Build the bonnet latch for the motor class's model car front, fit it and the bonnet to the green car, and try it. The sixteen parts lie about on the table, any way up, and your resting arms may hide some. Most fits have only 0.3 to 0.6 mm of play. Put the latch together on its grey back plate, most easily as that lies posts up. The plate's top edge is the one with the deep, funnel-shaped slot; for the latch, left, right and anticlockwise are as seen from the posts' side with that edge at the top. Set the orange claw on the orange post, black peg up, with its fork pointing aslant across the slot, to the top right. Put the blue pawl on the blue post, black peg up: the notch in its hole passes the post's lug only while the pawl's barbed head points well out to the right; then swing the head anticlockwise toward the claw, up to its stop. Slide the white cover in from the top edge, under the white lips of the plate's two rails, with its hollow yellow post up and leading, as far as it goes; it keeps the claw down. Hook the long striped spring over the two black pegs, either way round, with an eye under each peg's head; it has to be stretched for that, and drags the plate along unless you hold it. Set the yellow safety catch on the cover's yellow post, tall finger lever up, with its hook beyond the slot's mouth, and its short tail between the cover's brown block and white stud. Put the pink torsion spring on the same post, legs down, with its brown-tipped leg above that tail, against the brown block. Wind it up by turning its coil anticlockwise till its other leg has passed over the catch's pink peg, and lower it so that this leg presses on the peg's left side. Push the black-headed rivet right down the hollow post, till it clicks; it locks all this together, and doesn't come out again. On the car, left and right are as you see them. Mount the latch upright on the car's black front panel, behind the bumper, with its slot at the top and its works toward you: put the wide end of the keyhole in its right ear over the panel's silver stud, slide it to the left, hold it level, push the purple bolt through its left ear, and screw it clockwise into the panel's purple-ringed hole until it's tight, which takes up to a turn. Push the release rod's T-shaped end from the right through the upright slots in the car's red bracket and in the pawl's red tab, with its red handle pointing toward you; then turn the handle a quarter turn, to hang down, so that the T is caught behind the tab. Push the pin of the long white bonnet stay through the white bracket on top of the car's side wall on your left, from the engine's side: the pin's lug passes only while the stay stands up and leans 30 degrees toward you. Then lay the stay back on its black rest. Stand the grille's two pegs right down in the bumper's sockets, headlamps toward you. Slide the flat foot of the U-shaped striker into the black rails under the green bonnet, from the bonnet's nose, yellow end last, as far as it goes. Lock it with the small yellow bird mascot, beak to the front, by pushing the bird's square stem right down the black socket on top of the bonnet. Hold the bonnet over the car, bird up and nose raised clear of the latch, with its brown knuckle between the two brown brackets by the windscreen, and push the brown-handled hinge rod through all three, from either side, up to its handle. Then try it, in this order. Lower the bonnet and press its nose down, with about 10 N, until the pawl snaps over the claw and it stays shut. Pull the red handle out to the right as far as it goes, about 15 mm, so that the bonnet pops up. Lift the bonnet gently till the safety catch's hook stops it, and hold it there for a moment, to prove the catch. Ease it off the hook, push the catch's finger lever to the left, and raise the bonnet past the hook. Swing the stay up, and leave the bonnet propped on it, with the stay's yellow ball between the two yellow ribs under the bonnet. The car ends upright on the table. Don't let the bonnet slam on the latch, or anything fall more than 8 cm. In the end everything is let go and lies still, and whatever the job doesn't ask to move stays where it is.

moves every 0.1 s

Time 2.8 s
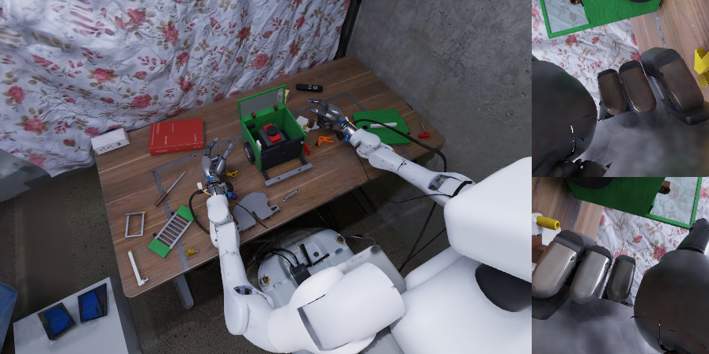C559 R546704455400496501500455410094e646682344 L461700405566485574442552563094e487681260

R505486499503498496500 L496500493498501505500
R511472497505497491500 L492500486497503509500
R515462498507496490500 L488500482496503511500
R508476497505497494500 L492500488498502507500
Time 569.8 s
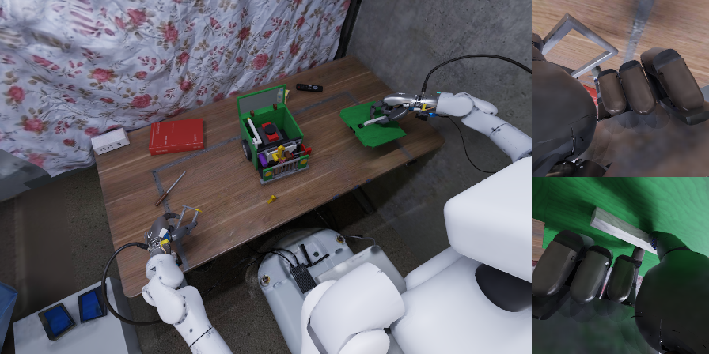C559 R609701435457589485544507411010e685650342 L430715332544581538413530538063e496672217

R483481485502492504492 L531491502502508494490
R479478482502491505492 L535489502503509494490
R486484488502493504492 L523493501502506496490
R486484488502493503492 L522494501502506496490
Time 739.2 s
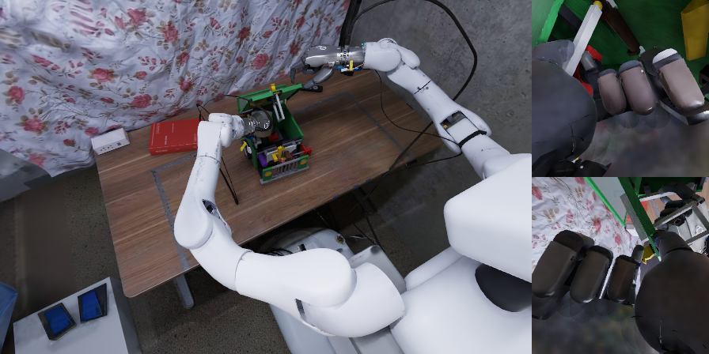C559 R525652432451587498574541446017e645651376 L487698424464558573588494548010e464641297

L501489497513500504500
L502489496513500505500
L502489496513500505500
L503490495513500504500
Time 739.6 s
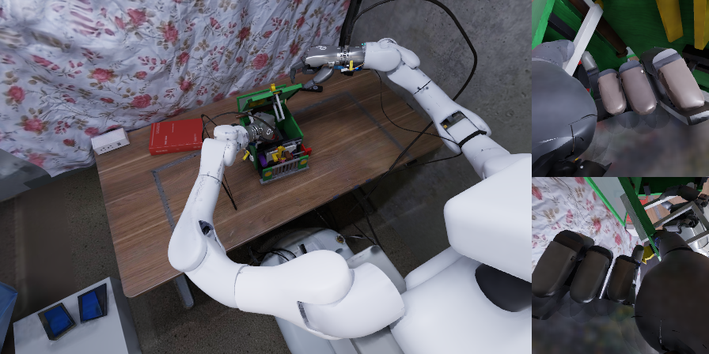C559 R525652432451587498574541446017e645651376 L487695423461544581588492547009e461645288

L503490495513500504500
L503490494513500504500
L504490494513501504500
L504491493513501504500
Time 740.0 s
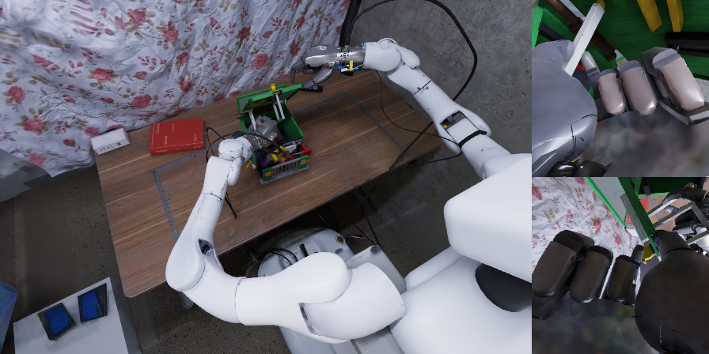C559 R525652432451587498574541446017e645651376 L488692421458523588589489545009e460649277

L504492493513500504500
L504492492513500504500
L505492492513500504500
L504493492512500505500
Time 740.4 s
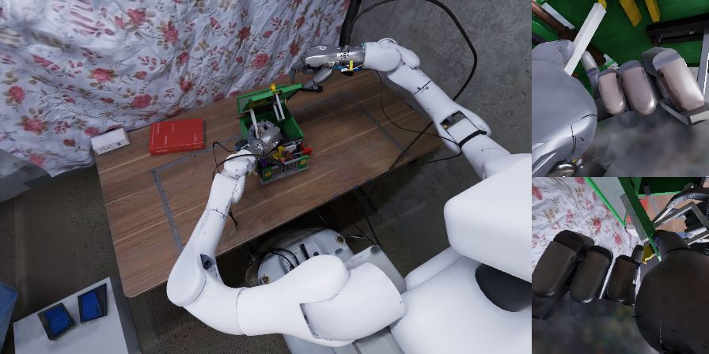C559 R525652432451587498574541446017e645651376 L489689418457504590589488543009e461653270

L504494492512500505500
L504495492512501504500
L504495492511501503500
L503496494508500502500
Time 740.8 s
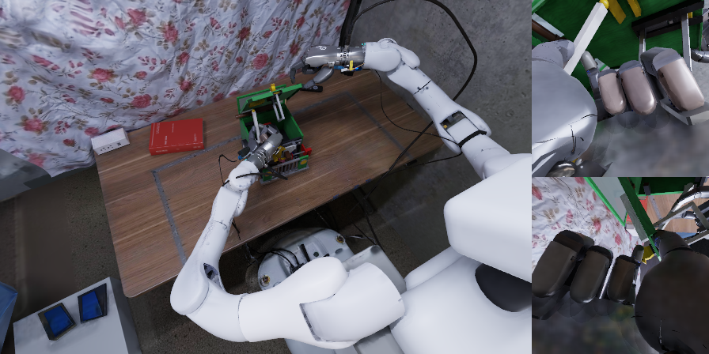C559 R525652432451587498574541446017e645651376 L490687415458487590590487540009e462656267

L502498497504500501500
L501499499
hold
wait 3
R503504494503500502500 L501498499502500500500
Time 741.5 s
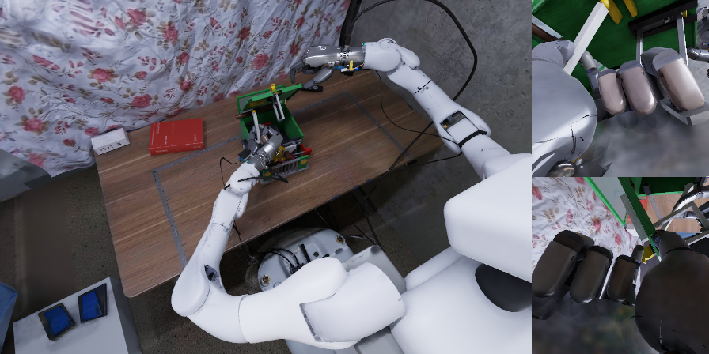C559 R525652432450587499574542447017e646651375 L491687415458485589591486540009e463657266

R505508488507500503500 L501498498503500501500
R505510490505500501500 L501499499
R504509492503500501500
R504507493505500502500
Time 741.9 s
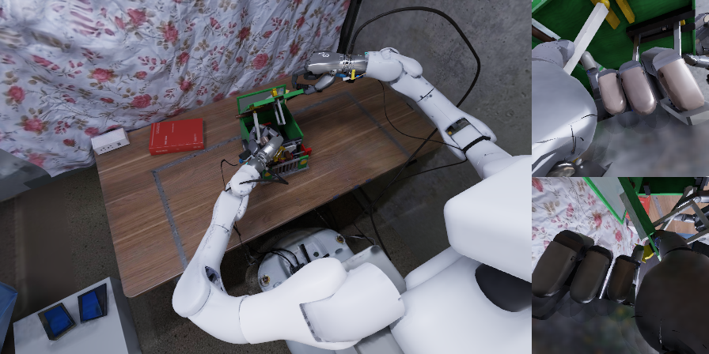C559 R526655428447585505572548450017e650654372 L491687414458482589591486540009e463657265

R505507493505500502500
R504507494504500501500
R503504497
R503504497502500501500
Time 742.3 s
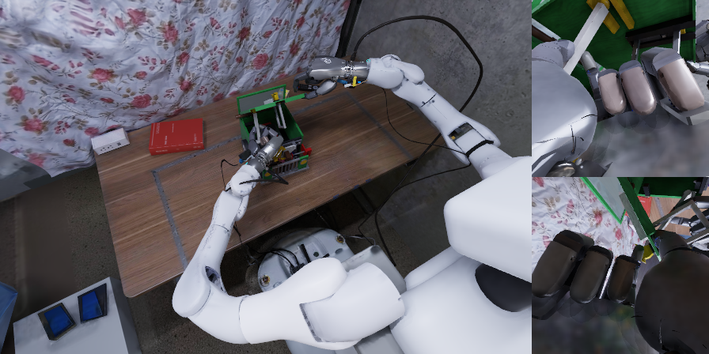C559 R527657426445583509571552453017e653656369 L491687414458482589591486540009e463657265

R503504497503500501500
R503504497
R503504497502501500500
R503505497503501501500
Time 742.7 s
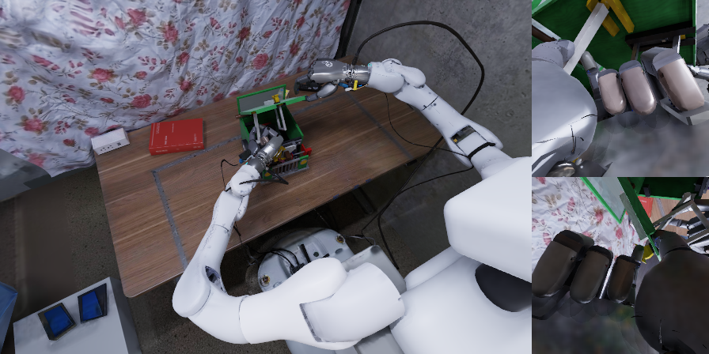C559 R528658425445583512571554455017e654657368 L491687414458482589591486540009e463657265

R502504498
R502503499
hold
hold
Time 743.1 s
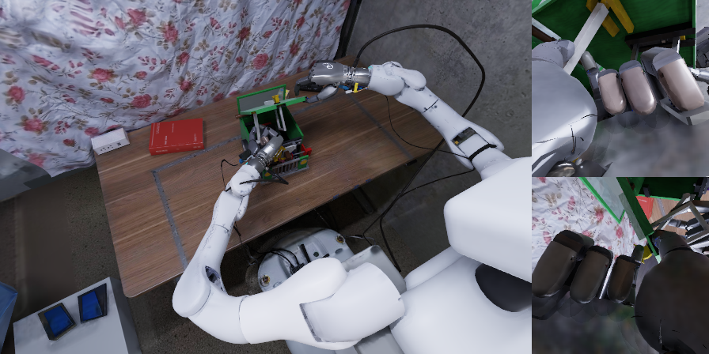C559 R528659424444582513570555455017e655658367 L491687414458482589591486540009e463657265

hold
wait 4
L500499500500500500519
L500499500500500500519
L499500500500500500510
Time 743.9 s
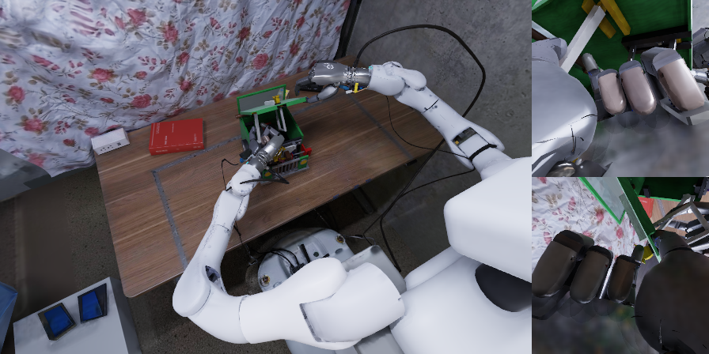C559 R528659424444582513570555455017e655658367 L492686415459482589591486539022e463657266

L497503499
L497504499
L497504499
L497504499
L497505499
L497505499
L502507488
L505508480
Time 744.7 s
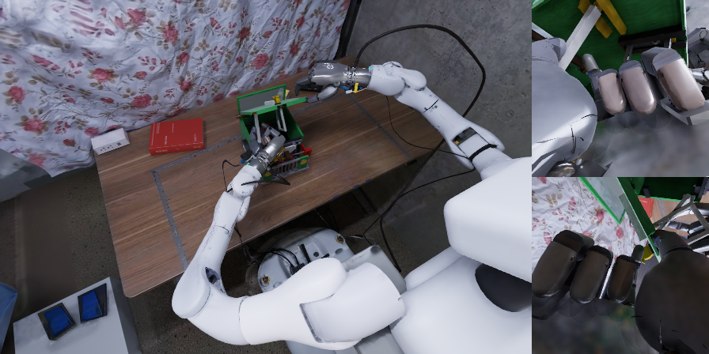C559 R528659424444582513570555455017e655658367 L493685413459481589591485539023e463657264

L507511477
L502509486
L501508488
L501507488
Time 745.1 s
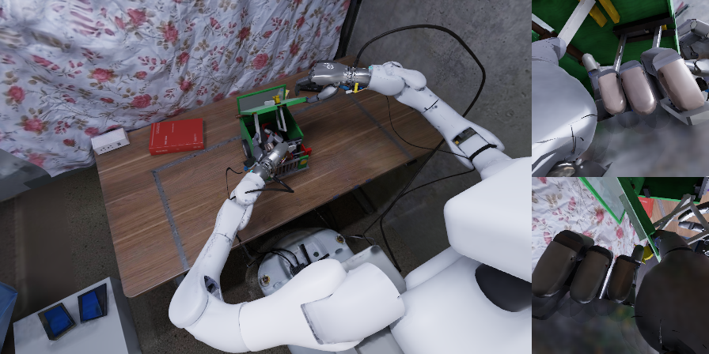C559 R528659424444582513570555455017e655658367 L495687407459481589591485539023e462656260

L502508488
L501507489
L500507490
L500507491
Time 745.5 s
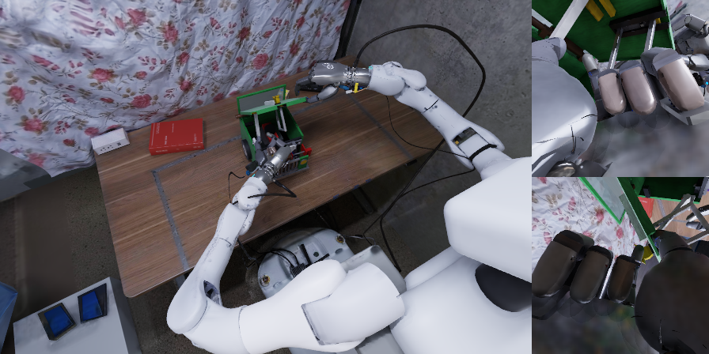C559 R528659424444582513570555455017e655658367 L497687404459481589591485539023e462656257

L500507491
L500507491
L499507493
L497507496
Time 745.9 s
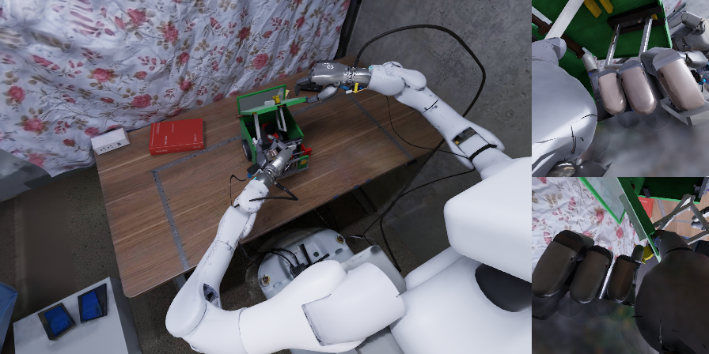C559 R528659424444582513570555455017e655658367 L498688402459481589591485539023e462655256

L497506498
L496506498
L496506498
L496506498
L496506498
L496506498
L498505498
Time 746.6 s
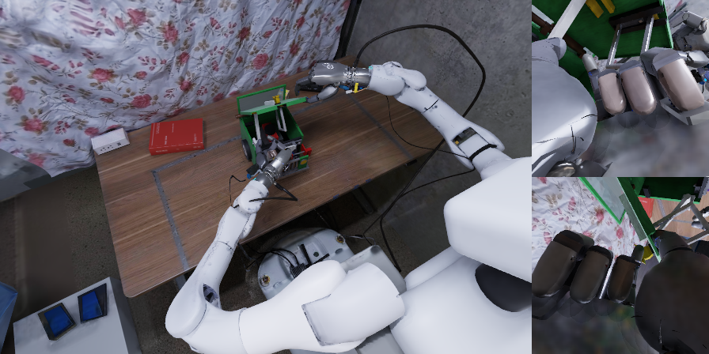C559 R528659424444582513570555455017e655658367 L497688401458482589591485539024e462655256

L499504499
L499502500
hold
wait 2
R500500500500500500519 L489499489495498504500
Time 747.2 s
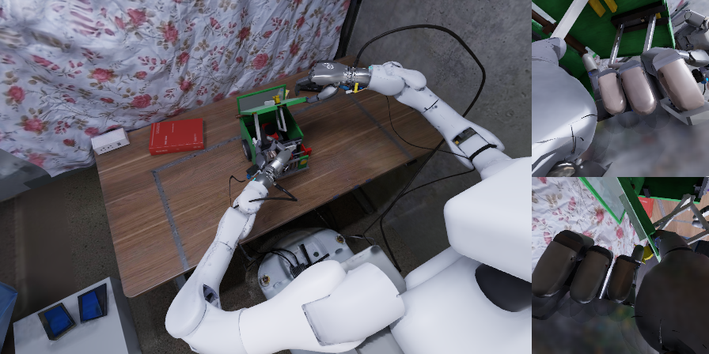C559 R528659424444582513570555455021e656658367 L496690400458483589591487540024e461654255

R500500500500500500519 L479498479491497508500
R500500500500500500509 L480494481493497508500
R509495499 L481493481493497508505
R518491498 L478493477491497508505
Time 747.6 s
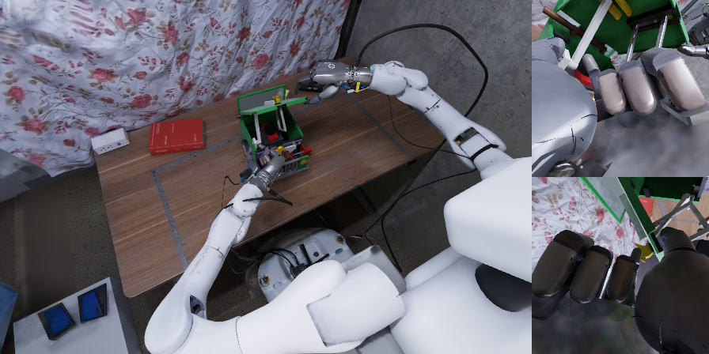C559 R531657424444582513570555455034e657657366 L488689392455490589589503545026e457642248

R518492498 L479492481492497507500
R520493496 L482492480492496508500
R524492494 L482492475490494508500e498469485
R519494496 L487492481493495506500
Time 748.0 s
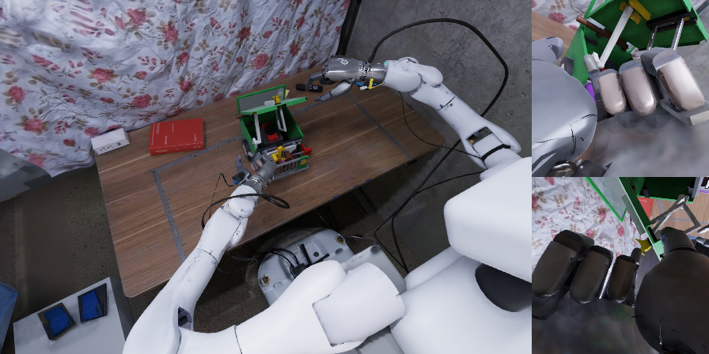C559 R539653423444582514570555455034e664654364 L480687383450497586585518550027e455630242

R523499495499499495500 L493492482495495503508
R531501492497499492500 L494494477493492500508
R532499495498500492500 L494493475493492500505
R530507494498500492500 L502492480496493496500
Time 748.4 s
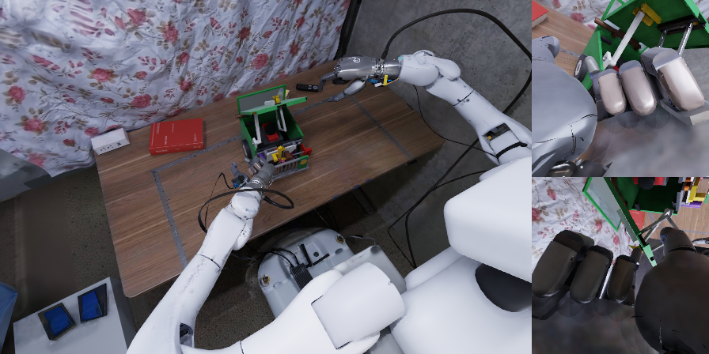C559 R549653421451586511574548454034e671648362 L477686376442503582580523555035e457628237

R531514492497499492500 L508493485498493491500
R530516492497499493500 L510495488499494491500e507512489
R530519494497500493500 L512495492500495491500e509526488
R530523494497500492500 L515495494501495488500
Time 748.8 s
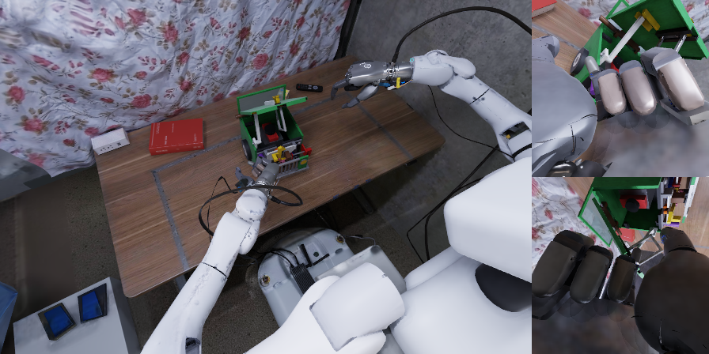C559 R562659418460592507579538452034e678643358 L481684370436514575577513563035e460633232

R528523494497500493500e507503490 L514494496502496489500
R524523495497500494500e503510490 L514496498502496490500e511532494
R519521496498500496500 L515497500501497490500e513537497
R516519497499500496500 L515495502502498491500
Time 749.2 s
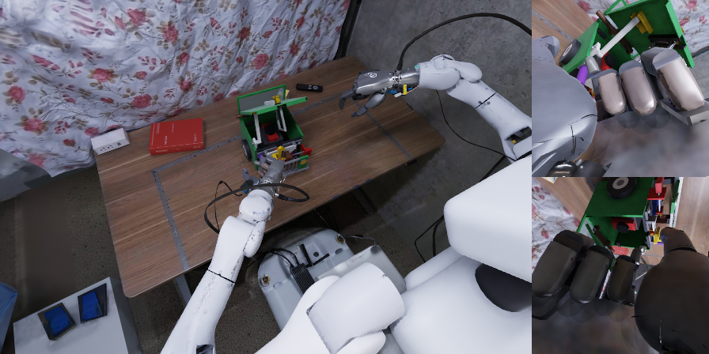C559 R571668416468595504582530452034e680644354 L487683369435522573575501567035e464644230

R513516497498500497500 L512495502502499493500
R510512498e499509496 L509498500501499495500
R505506499e497510498 L509498501501499495500e507516500
L510498501501498494500e508517500
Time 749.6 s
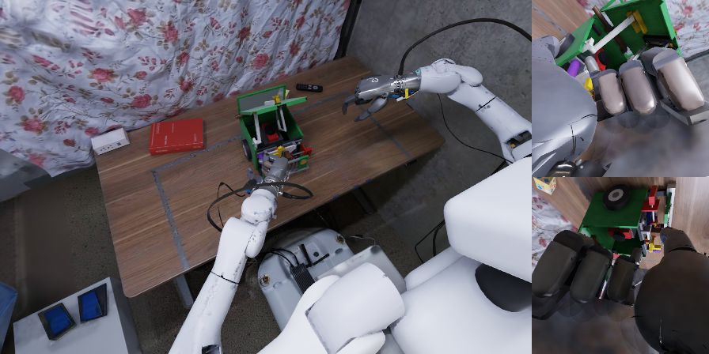C559 R574672415470595502583527451034e680646353 L490682369435527572573494568035e466649230

L510498501501498494500
L509498501501499495500
L508498500501499495500
L508498500501499495500
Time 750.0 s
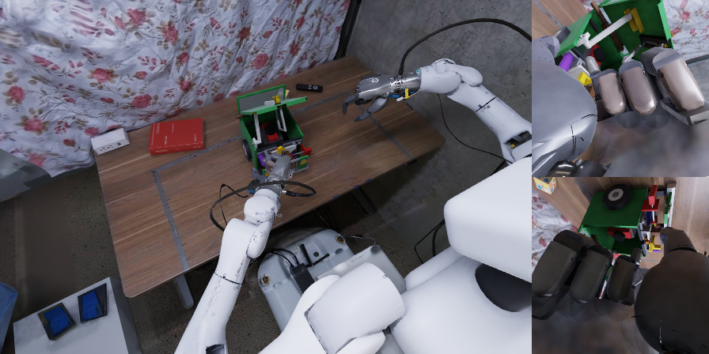C559 R574672415470595502583527451034e680646353 L494682369436531571571488569035e468652230

L508498501501499495500
L505499501
Re497505500 L503499501
Re497505500
